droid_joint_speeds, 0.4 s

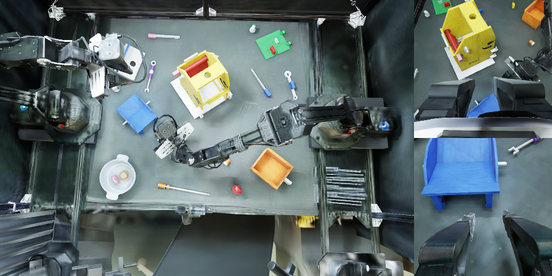R joints 18 49 -15 -78 55 114, -29 153 34, 63 61 -49, 70 -72 0, 29. L joints 5 -41 28 3 62 -4, 38 196 322, 9 -63 -77, -99 -13 -1, 21. Camera -267 -11 1064, 19 0 -98, 2 -100 1

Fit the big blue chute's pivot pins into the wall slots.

[-0.03, 0.05, -0.07, 0.00, -0.03, -0.03, 0.55, 0.00, 0.00, 0.00, 0.00, -0.01, 0.00, 0.68]
